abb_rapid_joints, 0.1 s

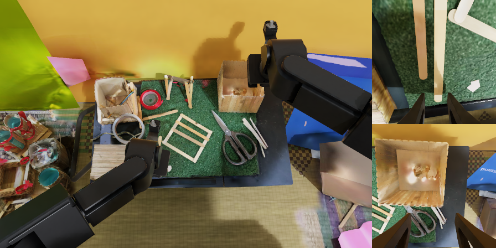R joints -75 22 83 -72 -78 -51 69, 600 -142 215, 31 -3 -95, -1 -100 3, 50. L joints 41 -27 -68 84 56 42 -72, 445 140 23, 11 -4 -99, -17 -98 1, 25. Camera 174 66 846, 44 -2 -90, -3 -100 2
T_ROB_R: MoveAbsJ [-74.9,21.6,83.4,-72.4,-77.9,-50.7,68.5], vmax, fine, tool0;
T_ROB_R: g_MoveTo 49.8;
T_ROB_L: MoveAbsJ [41.1,-26.6,-68.4,84.5,55.9,41.8,-72.1], vmax, fine, tool0;
T_ROB_L: g_MoveTo 25.2;

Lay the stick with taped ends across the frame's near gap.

T_ROB_R: g_MoveTo 50.4;
T_ROB_L: MoveAbsJ [41.3,-25.6,-68.8,83.5,55.6,41.6,-71.8], vmax, fine, tool0;
T_ROB_L: g_MoveTo 24.7;
